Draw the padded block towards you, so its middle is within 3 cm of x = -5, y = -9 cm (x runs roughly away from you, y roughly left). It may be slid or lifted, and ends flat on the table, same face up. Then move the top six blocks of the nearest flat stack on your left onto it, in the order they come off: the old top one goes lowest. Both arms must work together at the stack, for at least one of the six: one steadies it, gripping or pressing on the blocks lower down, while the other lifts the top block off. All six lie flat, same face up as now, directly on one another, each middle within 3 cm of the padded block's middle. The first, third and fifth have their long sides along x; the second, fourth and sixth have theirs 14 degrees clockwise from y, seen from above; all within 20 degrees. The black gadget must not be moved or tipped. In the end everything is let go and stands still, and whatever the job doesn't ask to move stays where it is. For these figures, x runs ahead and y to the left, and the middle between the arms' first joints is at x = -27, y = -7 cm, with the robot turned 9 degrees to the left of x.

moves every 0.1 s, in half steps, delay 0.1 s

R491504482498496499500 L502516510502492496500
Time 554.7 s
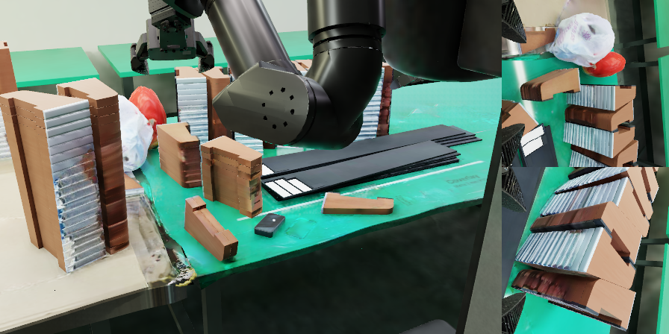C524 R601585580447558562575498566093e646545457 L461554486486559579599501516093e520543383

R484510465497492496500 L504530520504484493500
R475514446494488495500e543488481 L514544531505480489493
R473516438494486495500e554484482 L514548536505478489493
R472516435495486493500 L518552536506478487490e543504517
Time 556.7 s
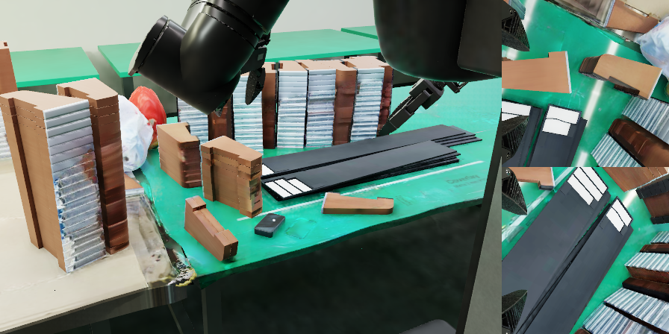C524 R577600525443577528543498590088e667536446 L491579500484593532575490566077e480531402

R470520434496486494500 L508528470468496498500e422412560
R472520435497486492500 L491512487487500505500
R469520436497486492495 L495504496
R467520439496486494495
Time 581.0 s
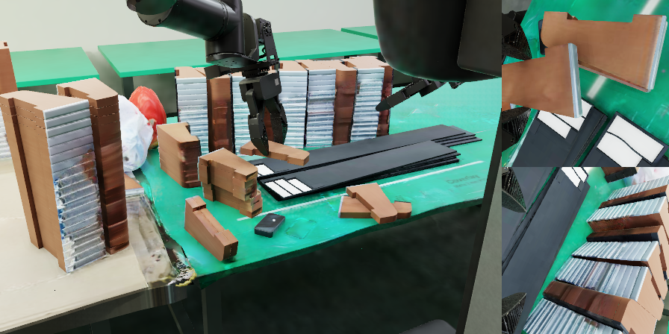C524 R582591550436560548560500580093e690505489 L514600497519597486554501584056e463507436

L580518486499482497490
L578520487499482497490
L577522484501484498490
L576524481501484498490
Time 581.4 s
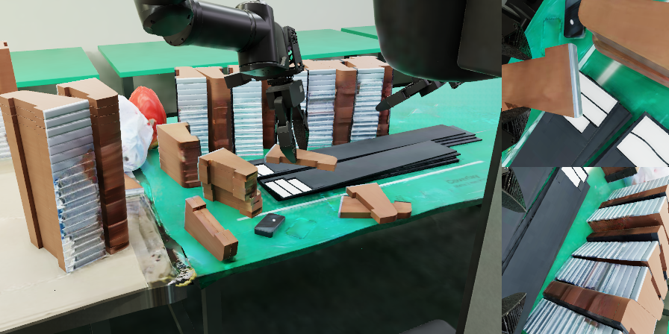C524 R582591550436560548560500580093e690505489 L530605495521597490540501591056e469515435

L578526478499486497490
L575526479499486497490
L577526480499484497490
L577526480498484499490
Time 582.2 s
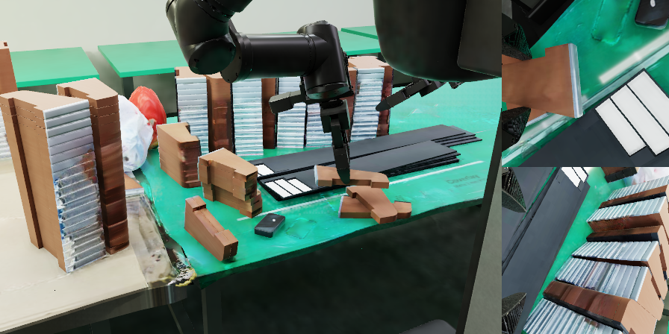C524 R582591550436560548560500580093e690505489 L556615489523597496516501599056e485530436

L565532485499486497490
L554540484498490499490
L530536488
L516526495
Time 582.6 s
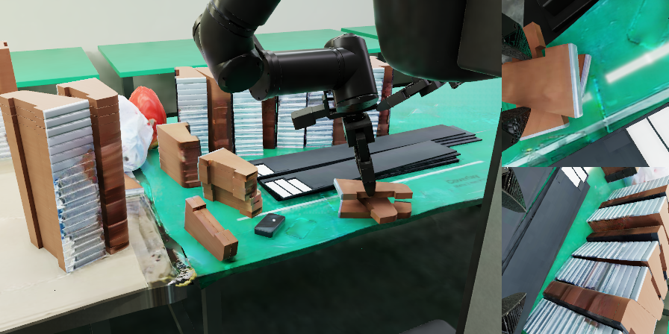C524 R582591550436560548560500580093e690505489 L566621487524597497508501600056e493536435

L505516498500500500518
L504506497500500500518
L505500498501500498515
L504500500501500498507
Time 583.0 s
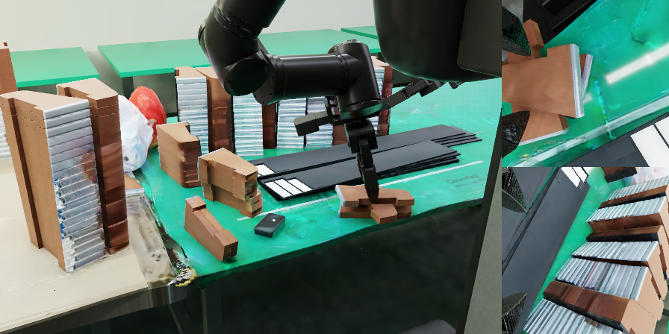C524 R582591550436560548560500580093e690505489 L566623487524597497508501600069e494537435

L501478498
L497456501
L474452507502508505500
L452460508502516510500
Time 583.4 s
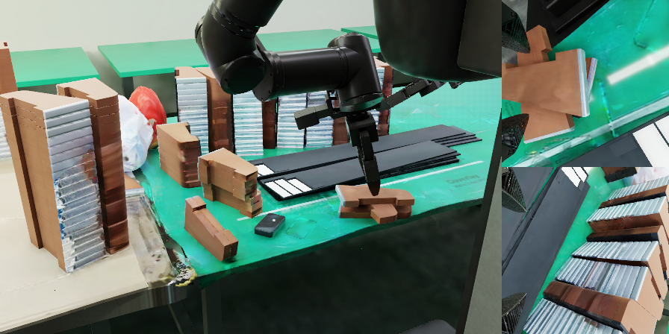C524 R582591550436560548560500580093e690505489 L565617487523597496510502599073e491535436

L433470509504520511500e455470505
L430476510505520512500e453468499
L427480509503518512500
L429476510503520512500
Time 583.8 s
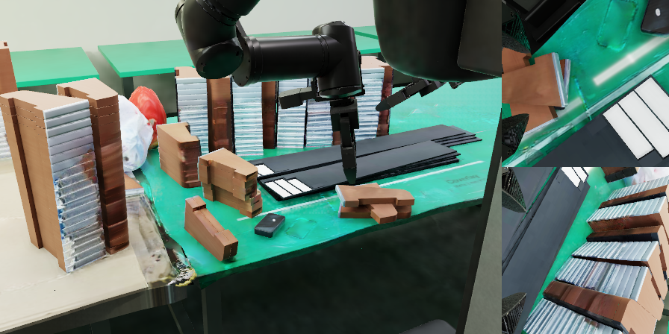C524 R582591550436560548560500580093e690505489 L552611488515599495524501597073e483528437

L429478510505520512500
L429478510505520512500
L428478507504520511500
L429478510505520512500
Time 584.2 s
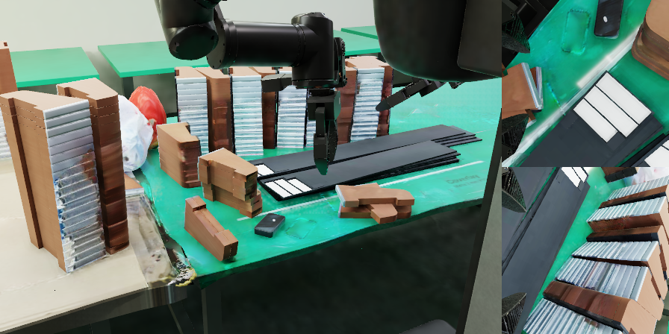C524 R582591550436560548560500580093e690505489 L540607489508600496536501593073e475522437

L427478509505520512500e456450499
L429478508505520512500e459448498
L426478510505520512500
L428482507506520510500
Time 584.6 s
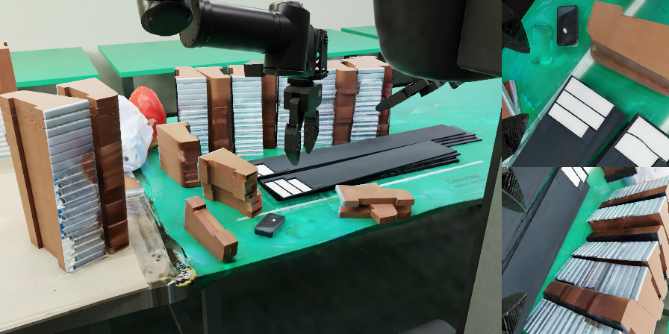C524 R582591550436560548560500580093e690505489 L526603491500600499549501587073e467513436

L427484509508518511500
L425488508508520511500
L427492509506520510500
L423494507506518510500
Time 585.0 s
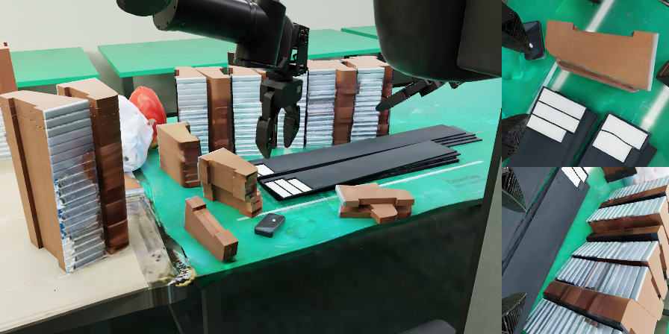C524 R582591550436560548560500580093e690505489 L510600493493600505563500578073e461505431

L453498506505510507500
L459500502504510506500
L461500503505514504500
L449500504505510507500
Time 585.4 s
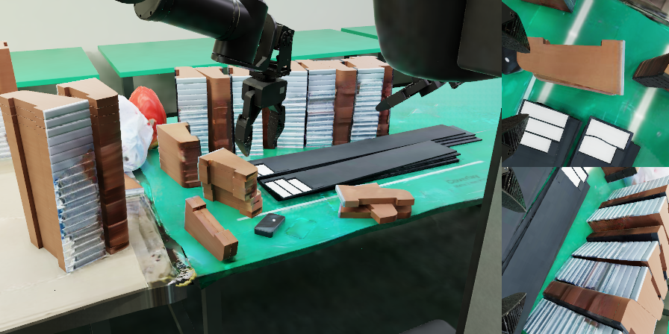C524 R582591550436560548560500580093e690505489 L501599494489599510570500571073e458500427

L468500502503506504500
L478502500501506503500
L477502502503506504500
L477502502503506504500
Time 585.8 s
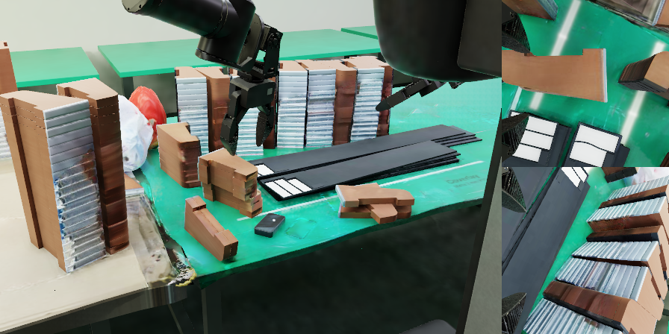C524 R582591550436560548560500580093e690505489 L496599495488598512573501569073e456498425

L482500500
L484500501502504501500
L486500502
L485502499501504503500
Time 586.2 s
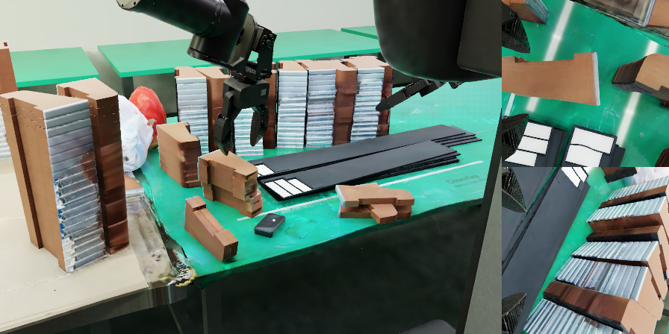C524 R582591550436560548560500580093e690505489 L492599495487598514575500566073e456497424

L487502500
L488502501502504501500
L491500500
L496500498
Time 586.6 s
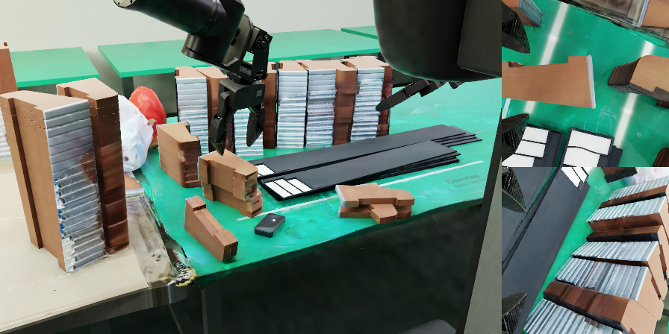C524 R582591550436560548560500580093e690505489 L490600495486598515577501564073e455496423

hold
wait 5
L493514510
L487528518
L486536515
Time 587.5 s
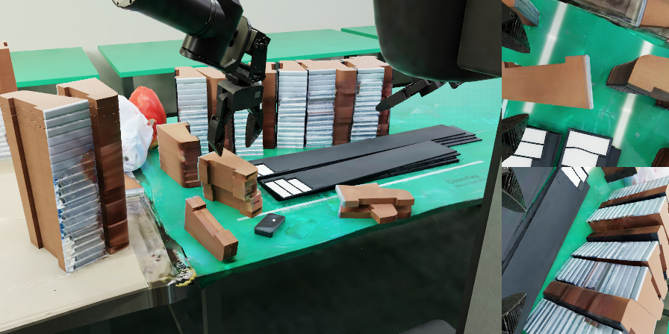C524 R582591550436560548560500580093e690505489 L488602497486598516577500564073e456497424

L491538509
L497532501497500501493
L499526497497500501493
L502516496500500500469
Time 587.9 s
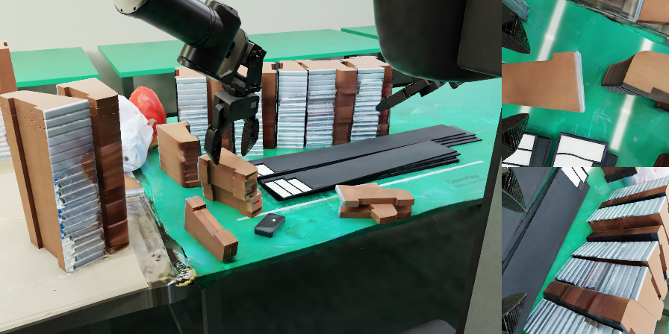C524 R582591550436560548560500580093e690505489 L487608499486598516577501564069e457499427

L499508497500500500472
L502504496498500499479
L502502496498500499486
L500490496498500499486
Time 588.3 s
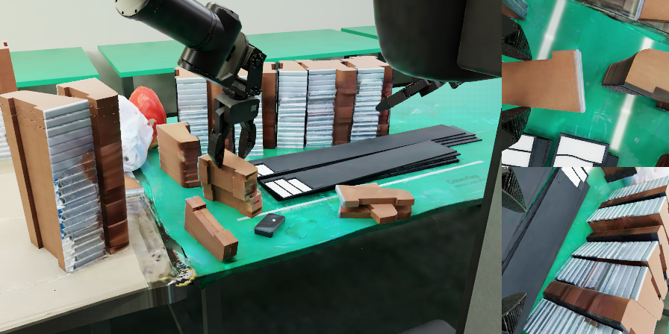C524 R582591550436560548560500580093e690505489 L487608499486598516577501564055e457499427

L500480496500500500486
L499466502
L497458505
L498472508
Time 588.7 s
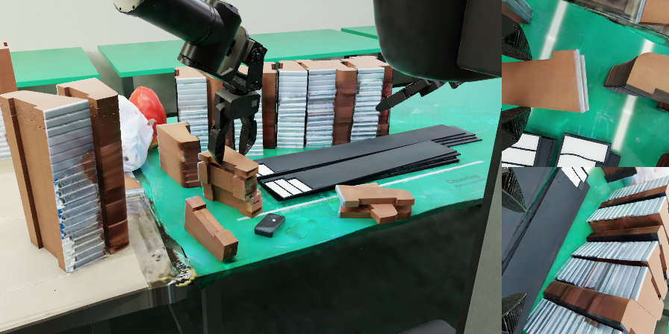C524 R582591550436560548560500580093e690505489 L488603498486598515577501564055e456498426

L497488505
L499496502
L499496502
L498498504
L496498503
L498498504
L499498502
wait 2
L522500500500504500490
L547500501500510500490
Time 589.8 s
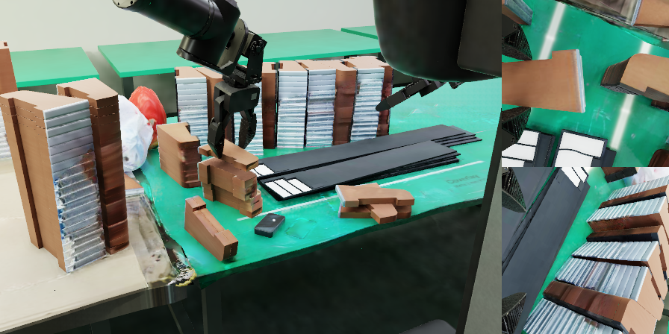C524 R582591550436560548560500580093e690505489 L488602498485598516577501564055e456497426

L572504502498514499490
L580508497498514499490
L580508495498516499490
L580510492498516499490
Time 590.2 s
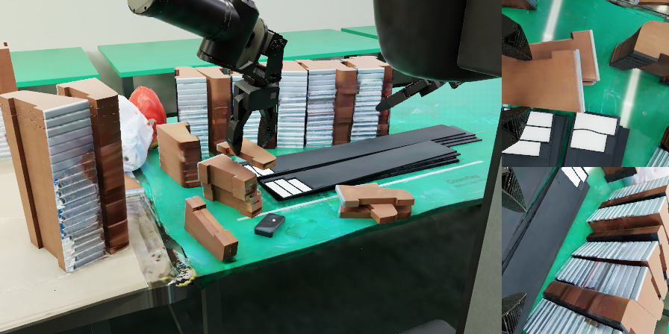C524 R582591550436560548560500580093e690505489 L500602499487598517582501557055e458500430

L580510492499516497490e522534520
L580512490499514497490e524536519
L579512490499514497490
L580510490500514500490
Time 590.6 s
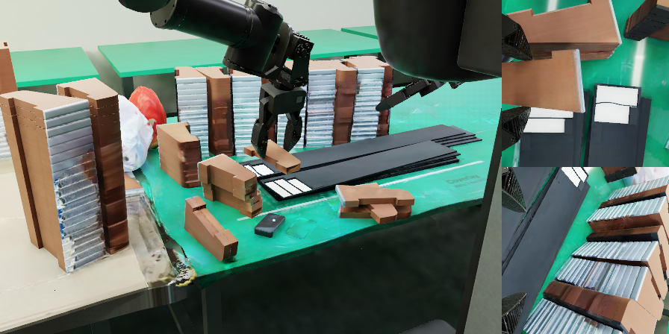C524 R582591550436560548560500580093e690505489 L516603499489598518588501548055e463506435

L577514484500514500490
L581518480499514497490
L578520478498514499490
L577518480498514499490
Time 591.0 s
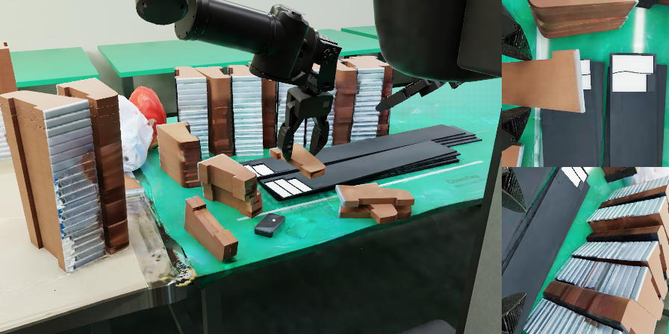C524 R582591550436560548560500580093e690505489 L530606496490598519592501540055e469511441

L575518479498514499490
L572520480498514499490
L575520479498514499490
L575518479498514499490
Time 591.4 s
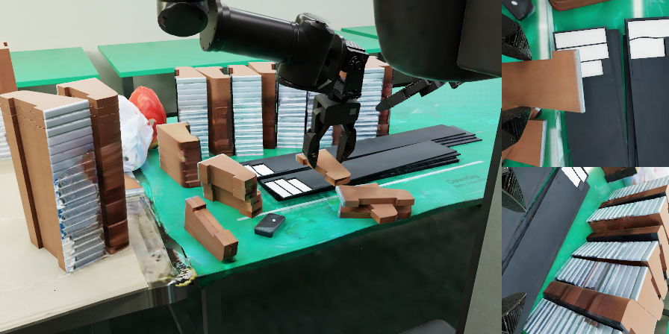C524 R582591550436560548560500580093e690505489 L542608494492598520595501532055e475516445

L575518479498514499490
L575520479500512500490
L575520479500512500490
L576518477498514499490
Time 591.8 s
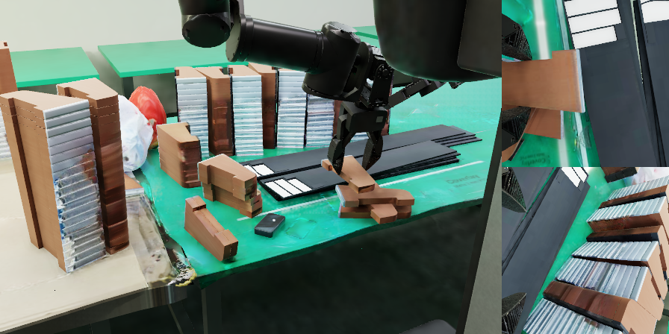C524 R582591550436560548560500580093e690505489 L556612491494598521597501524055e483521450

L562526482498512499490
L553536483498510499490
L531536486500506500490
L516528490
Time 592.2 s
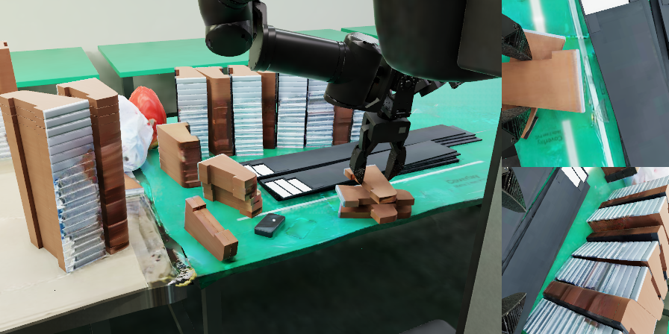C524 R582591550436560548560500580093e690505489 L568617489496598521599501517055e492525453

L505516494498502499518
L504508495498502499518
L504502497500502500515
L504500497500500500507
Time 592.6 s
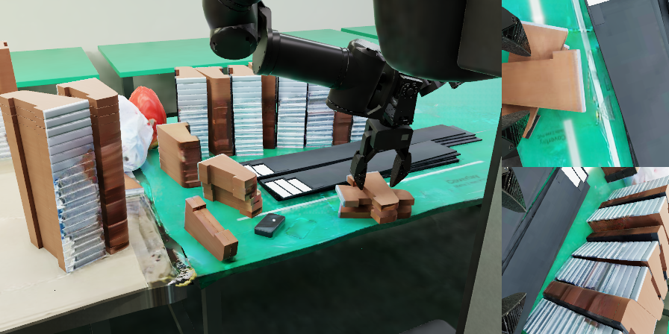C524 R582591550436560548560500580093e690505489 L568620488496598520599501517071e493526453

L502478496
L499456497
L473456505496494498500
L447468508492490498500
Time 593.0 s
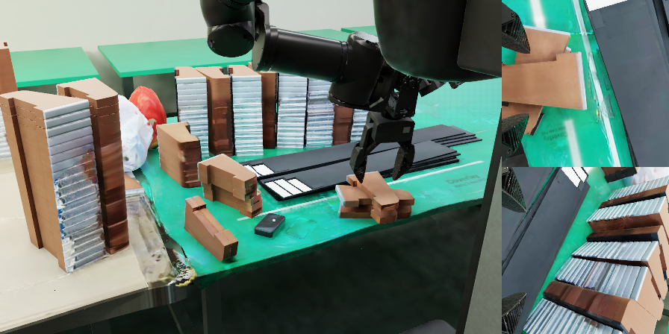C524 R582591550436560548560500580093e690505489 L567613487496598519598501518072e490524452

L429480510489486499500
L428482511490486497500
L428486511490486497500e450462489
L426486510492486498500e452460490
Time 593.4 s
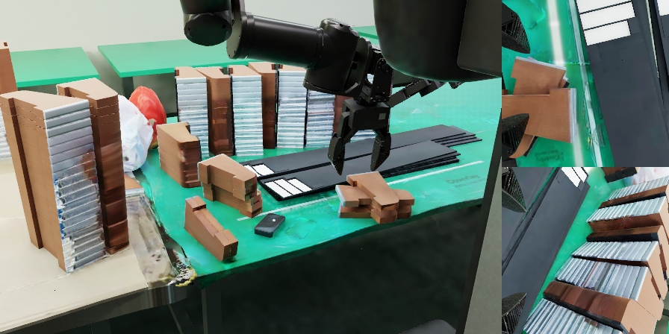C524 R582591550436560548560500580093e690505489 L553610488496599510596501527072e480518450

L426486510492488498500
L426488506490486497500
L425488512490486497500
L425488512490486497500
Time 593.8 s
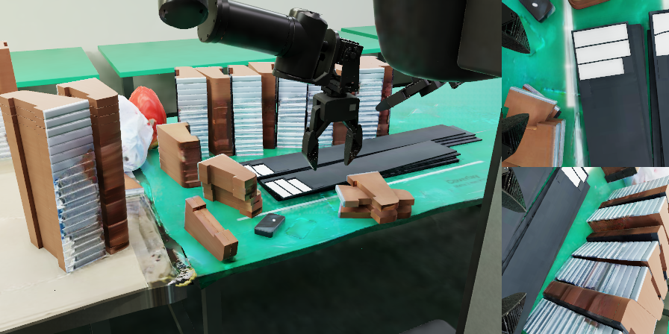C524 R582591550436560548560500580093e690505489 L539607489498600502594501535072e472511447

L425488512491484496500
L423488511491484496500
L421490510490486497500
L423490511493486496500
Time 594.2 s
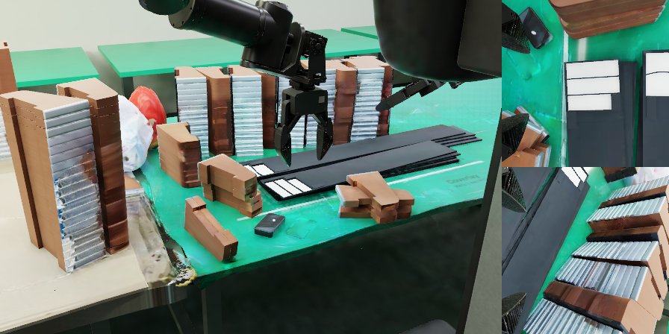C524 R582591550436560548560500580093e690505489 L525605491502600494590501544072e466505443

L423492511491486496500
L422492509491484496500
L422494513491484496500
L424498510491486496500
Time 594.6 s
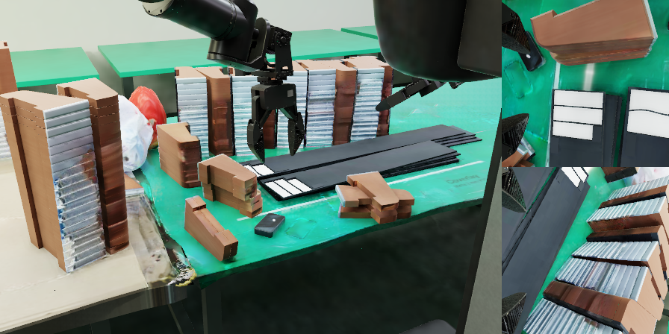C524 R582591550436560548560500580093e690505489 L511603492507599488585501553072e463501440

L451500509496490498500
L457500506496492498500
L461500503494492495500
L452500508495490497500e500506496
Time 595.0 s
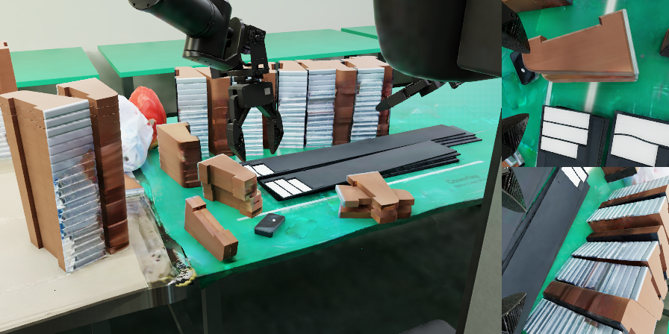C524 R582591550436560548560500580093e690505489 L501603493511598484582500558072e462500439

L471500506498494499500e501510494
L479502501496494498500
L479504498496496498500
L478504500496496498500
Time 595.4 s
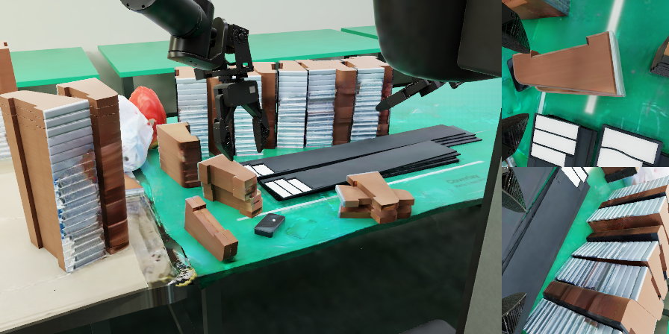C524 R582591550436560548560500580093e690505489 L495603494512598482579501561072e462500439

L484500501
L488500503498496499500
L489500504
L488500503
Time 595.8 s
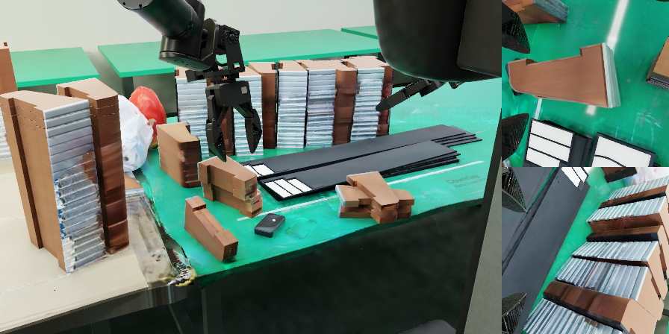C524 R582591550436560548560500580093e690505489 L492603494514597481578501563072e462500440

L490500502498498499500
L490500502e504510497
L495502502e504510497
hold
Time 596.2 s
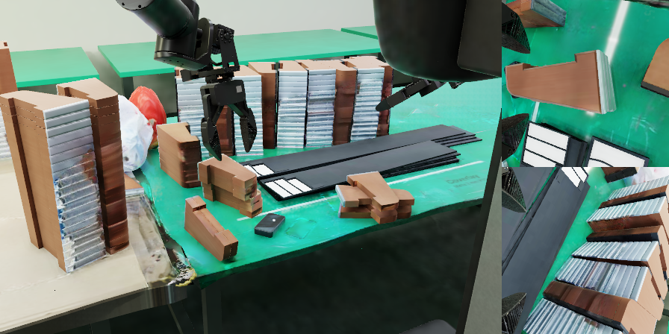C524 R582591550436560548560500580093e690505489 L490603495514597481577501564072e462501440

L504502497
hold
hold
hold
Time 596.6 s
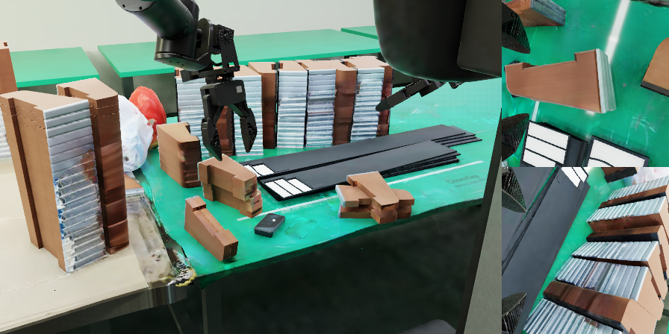C524 R582591550436560548560500580093e690505489 L491603495514597481577501563072e463502441

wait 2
L491514509
L480526517
L483534516
L488538510
L496534503498502499494
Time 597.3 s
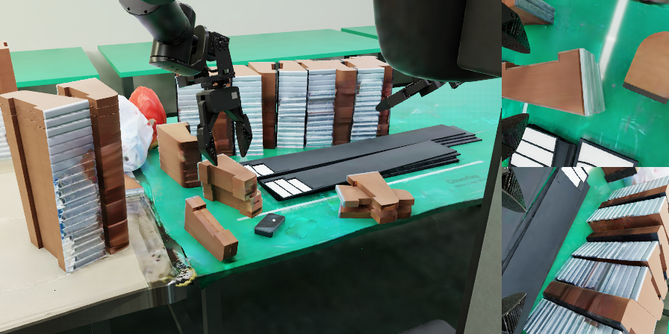C524 R582591550436560548560500580093e690505489 L488608498514597481577501563072e465503444

L498526499498502499494
L499514497500500500469
L499506497500500500472
L501500498500500500479
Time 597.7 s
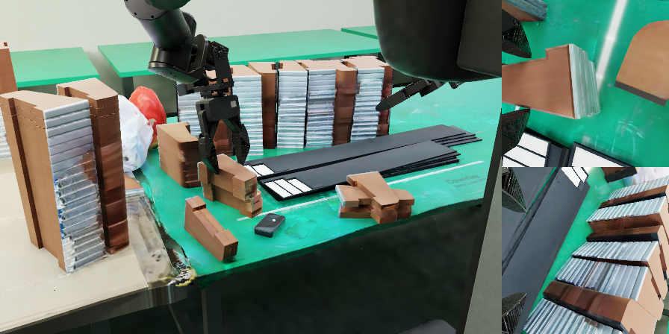C524 R582591550436560548560500580093e690505489 L487612498515597481578501563059e468505446

L499500497500500500486
L499490497500500500486
L498478499500500500486
L499466502
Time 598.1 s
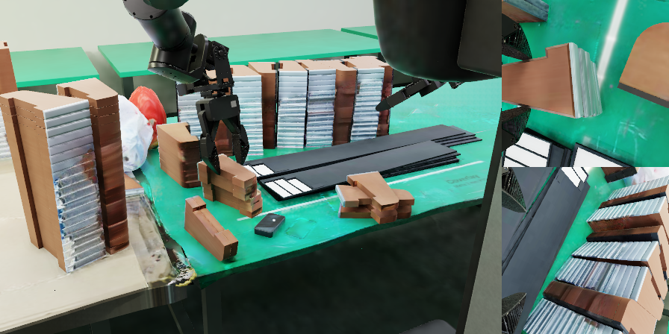C524 R582591550436560548560500580093e690505489 L487611497514597480578501563056e467505445

L499458506e486494482
L499472506e493500488
L504490506
hold
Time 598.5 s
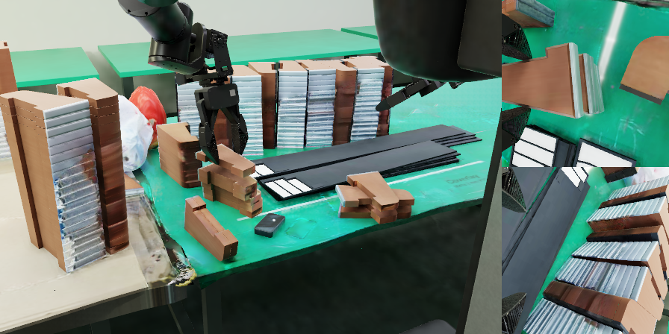C524 R582591550436560548560500580093e690505489 L487606498514597481578501563056e465504443

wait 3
L524498501500492500490
L547498501500486500490
L568500498499484497490
L570500499498482499490
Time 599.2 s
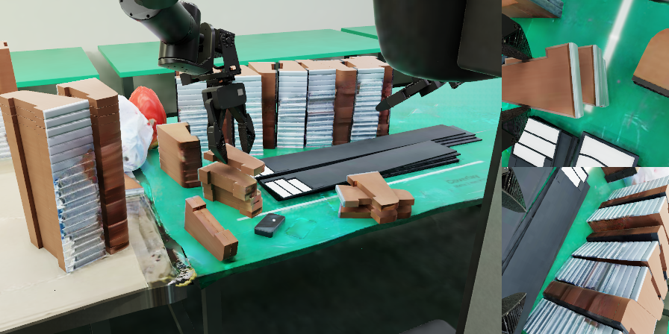C524 R582591550436560548560500580093e690505489 L493605498515597482573501568056e465505441

L572500498500482500490
L575500497501482498490
L575502492501482498490e508528479
L573502491501482498490e511532481
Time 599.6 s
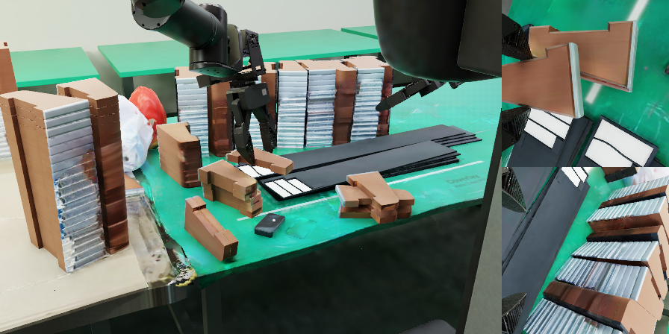C524 R582591550436560548560500580093e690505489 L508606498518597484561502579056e465508438

L576502490501482498490
L573502491500482500490
L577502489499482497490
L576504486499482497490
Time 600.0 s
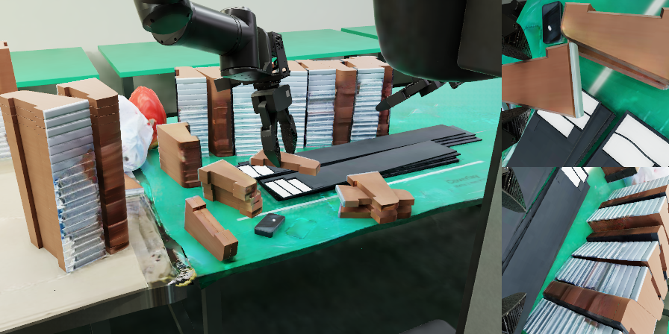C524 R582591550436560548560500580093e690505489 L520607497520597487550502587056e467513435

L574504485501484498490
L577504484501484498490
L577506484501484498490
L578506482501484498490
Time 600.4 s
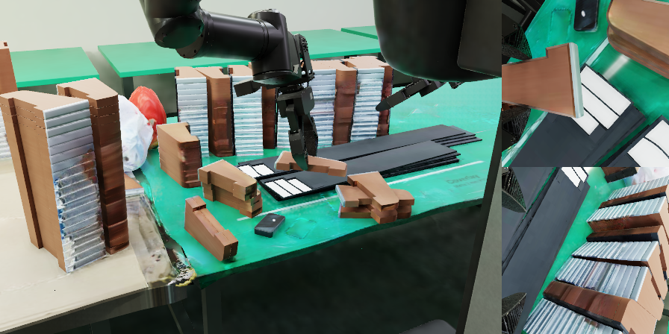C524 R582591550436560548560500580093e690505489 L534608494522597490538501593056e471519435

L577506480500484500490
L577506480498484499490
L579506481499484497490
L576506481501484498490
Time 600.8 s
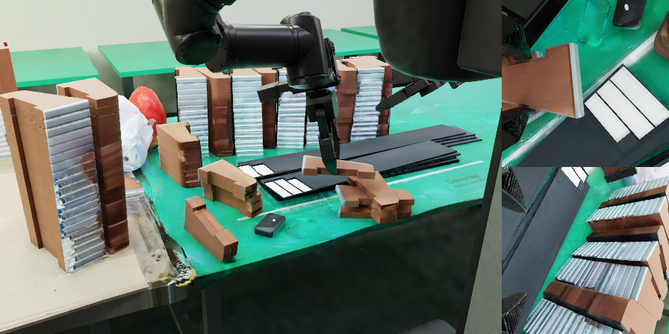C524 R582591550436560548560500580093e690505489 L548609492522597493525501597056e478525436

L577506480501484498490
L579506479499484497490
L569518482499486497490
L556528485500488500490
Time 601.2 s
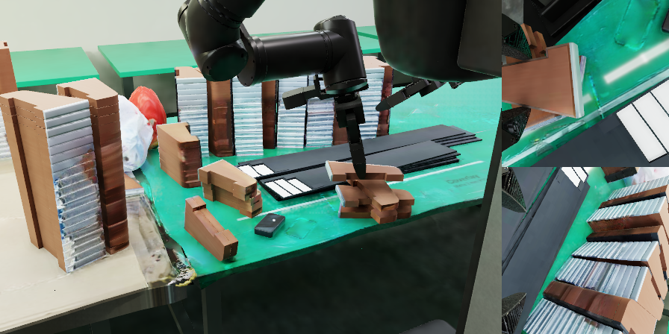C524 R582591550436560548560500580093e690505489 L564611489524597497511501599056e488532437

L530530488499494502490
L517524493
L503514499500500500518
L501506498500500500518
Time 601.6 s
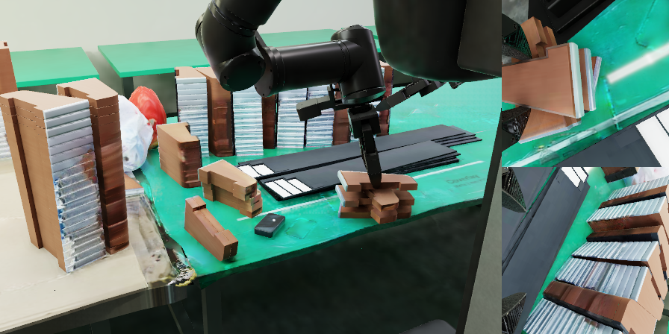C524 R582591550436560548560500580093e690505489 L567616487523597497508501600057e493535437

L502500501501500498515
L502498501500500500507
L498478499
L496458500
